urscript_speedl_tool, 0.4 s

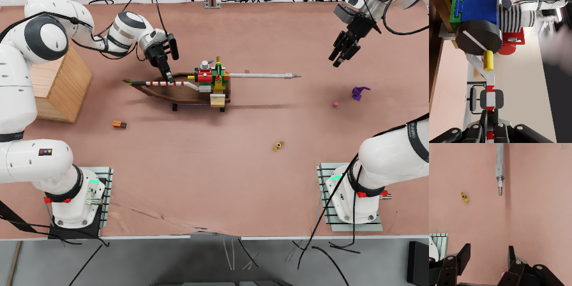R 457 805 660, -36 85 -40, 4 44 90, 53. L -169 849 600, 48 -2 -88, 1 -100 2, 12. Camera 1027, 0 93 37, 100 0 0

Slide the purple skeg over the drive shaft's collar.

speedl(in_tool([-0.119, -0.013, -0.021, -0.25, 0.19, 0.07]), a=5) # right
rq_move(100) # right
speedl(in_tool([0.000, 0.000, 0.000, 0.00, 0.00, 0.00]), a=5) # left
rq_move(255) # left
